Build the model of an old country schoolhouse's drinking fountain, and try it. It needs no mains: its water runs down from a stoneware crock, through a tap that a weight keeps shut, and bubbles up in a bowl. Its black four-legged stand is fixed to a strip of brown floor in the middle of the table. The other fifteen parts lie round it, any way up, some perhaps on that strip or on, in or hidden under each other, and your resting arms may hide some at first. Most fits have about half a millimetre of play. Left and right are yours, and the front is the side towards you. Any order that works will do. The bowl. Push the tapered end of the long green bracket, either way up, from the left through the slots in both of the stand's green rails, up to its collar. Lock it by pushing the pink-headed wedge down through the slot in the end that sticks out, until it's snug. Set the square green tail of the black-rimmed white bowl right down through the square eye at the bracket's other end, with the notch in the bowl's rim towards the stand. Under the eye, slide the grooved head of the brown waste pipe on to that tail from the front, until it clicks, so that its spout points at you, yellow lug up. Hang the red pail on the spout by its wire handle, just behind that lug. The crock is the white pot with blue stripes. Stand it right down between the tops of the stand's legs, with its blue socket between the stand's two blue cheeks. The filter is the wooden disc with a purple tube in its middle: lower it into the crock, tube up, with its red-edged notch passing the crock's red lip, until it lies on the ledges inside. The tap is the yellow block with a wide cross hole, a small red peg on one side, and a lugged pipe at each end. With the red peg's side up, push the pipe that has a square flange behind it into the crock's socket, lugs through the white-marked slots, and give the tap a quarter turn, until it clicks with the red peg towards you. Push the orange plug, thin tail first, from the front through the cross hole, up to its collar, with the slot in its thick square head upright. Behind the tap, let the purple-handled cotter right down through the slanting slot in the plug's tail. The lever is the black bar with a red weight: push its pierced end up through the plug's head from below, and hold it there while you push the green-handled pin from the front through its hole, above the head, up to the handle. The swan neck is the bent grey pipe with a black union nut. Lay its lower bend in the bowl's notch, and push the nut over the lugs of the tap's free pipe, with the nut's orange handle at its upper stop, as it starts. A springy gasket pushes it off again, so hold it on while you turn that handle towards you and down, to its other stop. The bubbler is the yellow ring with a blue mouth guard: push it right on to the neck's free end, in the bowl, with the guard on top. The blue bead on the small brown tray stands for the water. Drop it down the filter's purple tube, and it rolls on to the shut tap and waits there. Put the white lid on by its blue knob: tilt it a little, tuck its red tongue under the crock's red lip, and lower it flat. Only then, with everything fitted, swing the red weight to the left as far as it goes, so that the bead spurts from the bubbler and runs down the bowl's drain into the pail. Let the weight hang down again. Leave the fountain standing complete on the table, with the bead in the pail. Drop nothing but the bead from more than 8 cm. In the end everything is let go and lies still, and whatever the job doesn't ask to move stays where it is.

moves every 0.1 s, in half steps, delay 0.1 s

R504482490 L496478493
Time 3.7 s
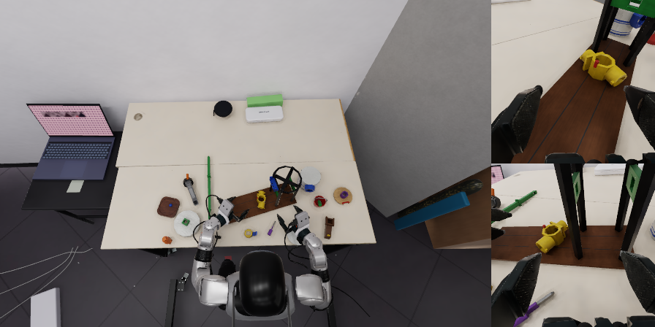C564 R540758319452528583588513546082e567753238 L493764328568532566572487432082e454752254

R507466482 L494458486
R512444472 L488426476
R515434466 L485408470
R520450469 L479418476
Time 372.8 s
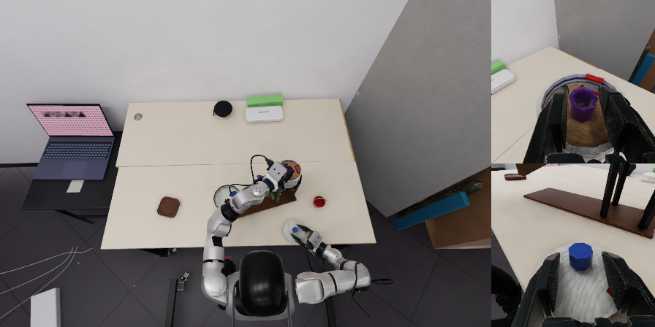C564 R549771300424520562562496578044e591725254 L540707345571526566568500427030e474710292

R500496503
hold
hold
hold
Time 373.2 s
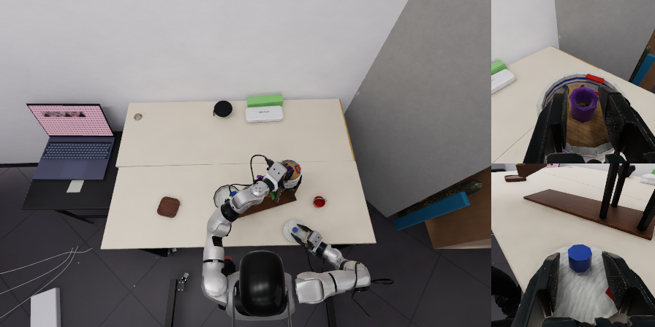C564 R549770301424519562562496578044e591724254 L540707345571526566568500427030e473710292

hold
R500498500497502494500 L487492487
R500496500492502489500 L475482474
R496496496490498490500 L465478459
R494502494492498494500 L468480453
R494504494493498496500 L471484456
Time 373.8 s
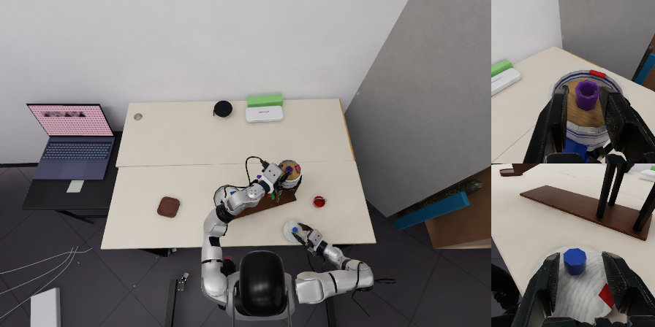C564 R550769301426524562563495578044e592720254 L533705341569526567570501428030e470711292

R499502496496500496500 L476486462
R499502496 L483488472
R496502496497500500492 L486492477
R497502497497500500492 L489494480
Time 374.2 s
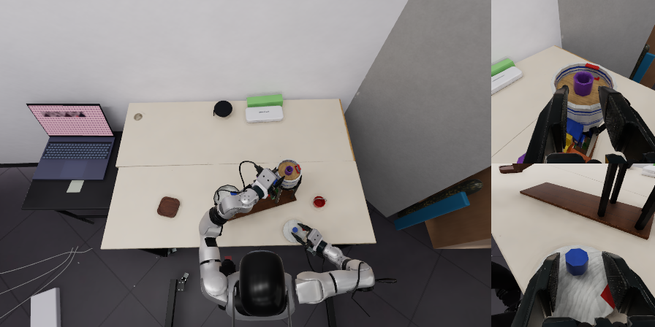C564 R550769301426526562563495577041e592719254 L530702337570525567569501428030e466712291

R497502497499500499494 L487496481
L490496482
R499500501 L489496483
L489496483
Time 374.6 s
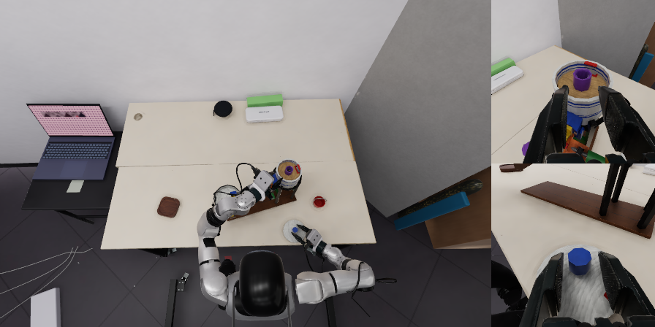C564 R549769301426527562563495578036e592719254 L527702334570525567569501427030e465712291

L493498487
R499498501500500500492 L499500490
R497498503500500500492 L500500494
R500498503500500500477 L501502496
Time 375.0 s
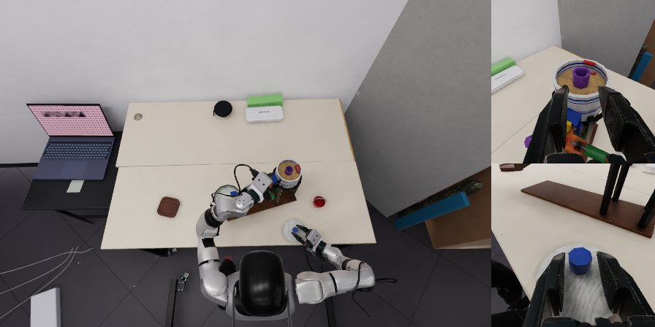C564 R549769301426528561563496578029e592719254 L526701333570525567569501427030e464713291

R500500503500500500480 L501502496e507506501
R500500500500500500488 L501502496
R501500501500500500488
R501500501500500500488
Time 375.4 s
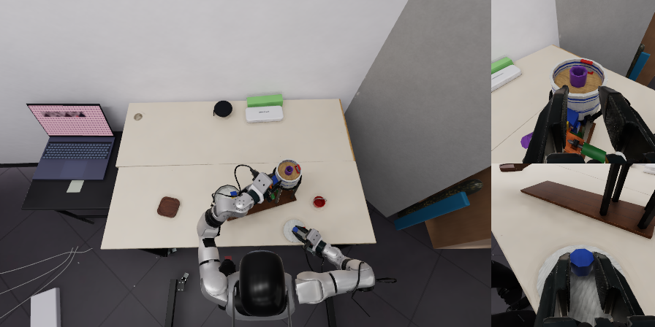C564 R549769301426528561563495578022e592719254 L527701333571526566568501427030e465713291

hold
hold
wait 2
R500478500 L492494500500504500500
R500458500 L480488500500508500500
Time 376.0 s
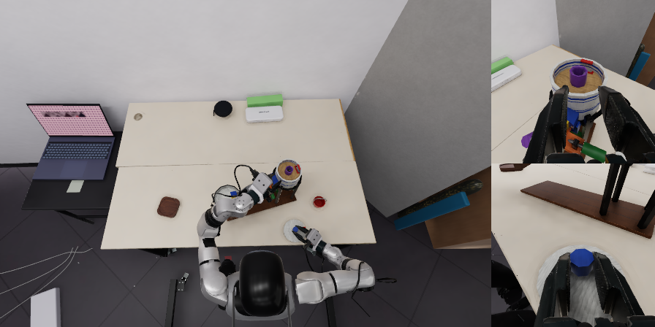C564 R550769301426528561563495578022e592717254 L526701332571526565568500426030e464713291

R497432497499494501490 L473486501500510500500
R493422496496490504490 L473482504500508500500
R493440496494490503490 L483486503500506500500
R492440497493488504490 L484488504500504500500
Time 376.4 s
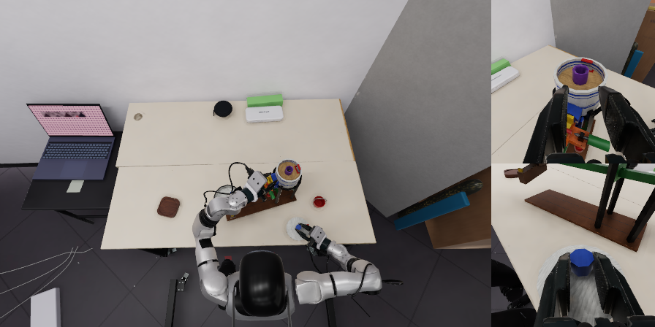C564 R550756301424530557559496581022e592706251 L522699332575526561563500422030e460711290

R493432499490484504490 L483490503500506500500
R500416500490484501490 L479488504
R496444499491488503490 L487490504500504500500
R494444500491488503490 L494494503
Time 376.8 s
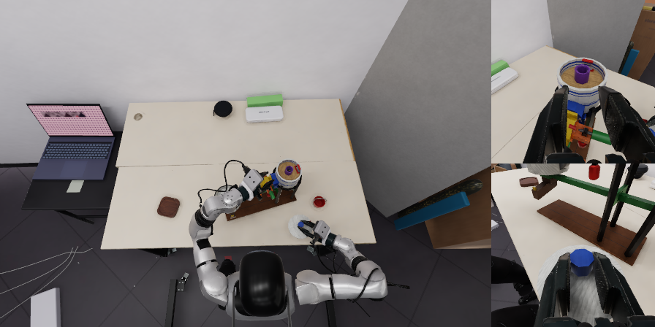C564 R551745301420533551553498585022e591698248 L520698332577526558560500420030e458710289

R494436500491484503490 L496496504
R499416504491484503490 L496498504
R496442501493488504490 L496498504
R496440504493490504490 L496498504
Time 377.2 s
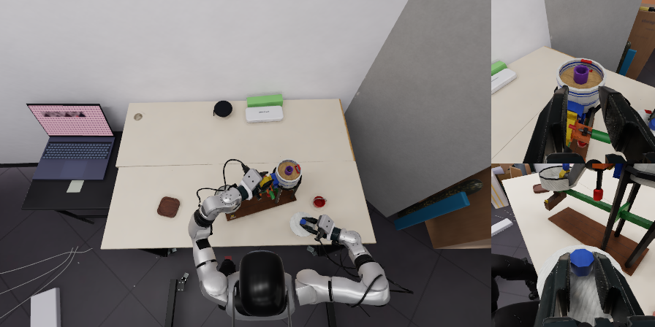C564 R550734301416534542545503589022e589693245 L520697332578526558560500420030e458709289

R499432507493488501490
R501414513494486500490
R501440510496490501490
R501438513496492501490
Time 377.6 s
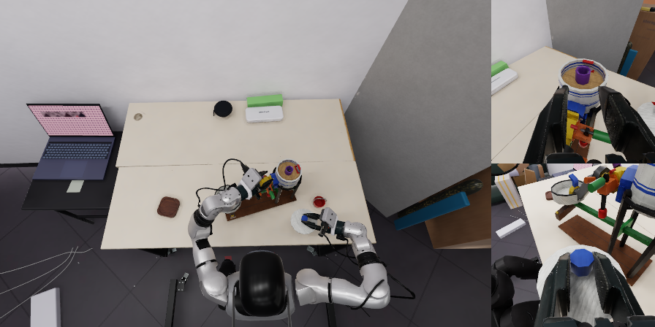C564 R550723302412535533538508592022e589692245 L520697333577526558560500420030e458709289

R498430516496490501490
R498412521496488501490e512524530
R501436516499492501490
R504444518494496500490
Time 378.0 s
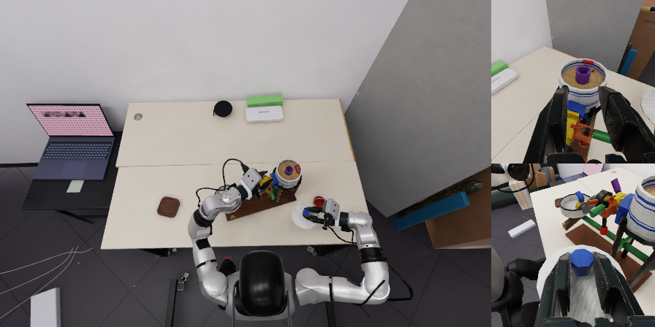C564 R549711305410535525531510595022e589694250 L520697333577526558560500420030e458709289

R504444524492498500490
R497420534497494503490
R504442524
R504450533497504503490
